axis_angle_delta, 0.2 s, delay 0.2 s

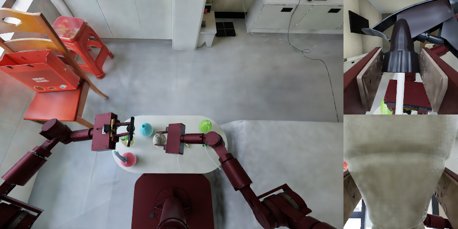R 403 72 252, 9 84 -53, -99 11 0, 56. L 405 165 461, 7 -97 22, -100 -8 0, 31. Base. Head 0 70. Camera 271 1 977, 35 0 -94, 0 -100 0

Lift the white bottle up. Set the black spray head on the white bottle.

right position: -0.5 0.0 0.4; rotation: -0.44 0.46 0.77 0.7; gripper: 1.6
left position: -0.8 -9.2 0.0; rotation: -0.43 0.19 -0.88 0.4; gripper: 0.0
